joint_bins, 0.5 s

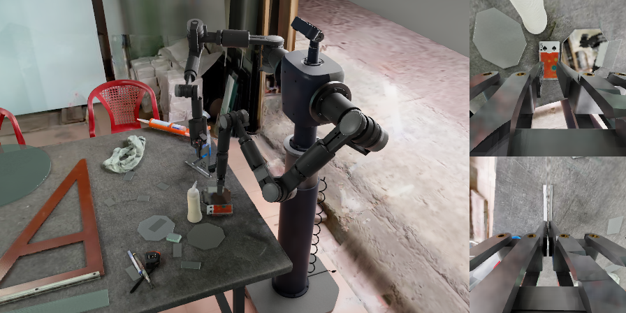R joints 2 67 -17 -90 92 74 -47, 424 -253 102, 0 -1 -100, 92 38 0, 2. L joints -127 -103 152 -99 -28 121 -58, 426 70 125, 8 -3 -100, -32 -95 0, 21. Camera 866 1474 1302, -28 -78 -56, -94 34 0

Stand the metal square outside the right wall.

137 136 135 136 138 137 185 0 128 128 128 128 128 128 128 78
